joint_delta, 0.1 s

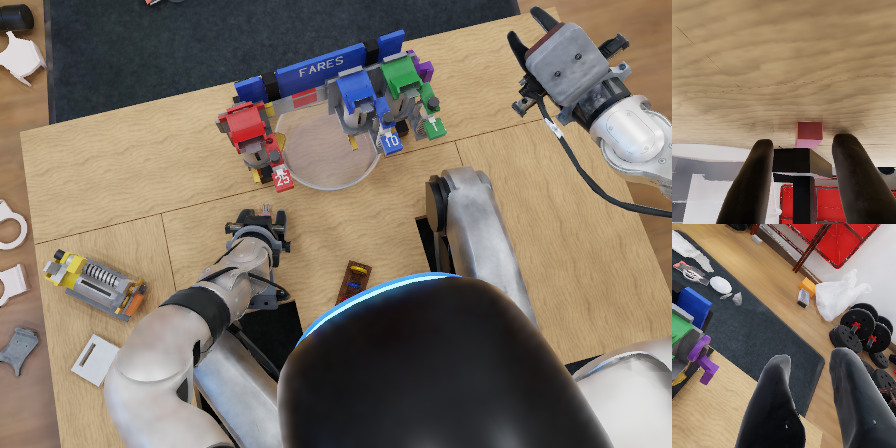R joints -1 -104 18 -18 66 -17 -22, 331 -271 469, 96 6 -27, 20 -82 54, 21. L joints -73 38 -104 29 81 0 -18, 330 60 188, 56 -26 -79, 41 91 -1, 36. Camera 118 34 942, 21 -9 -97, -38 -92 0

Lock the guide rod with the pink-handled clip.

R500500500500500500500499 L504495502509494497497499
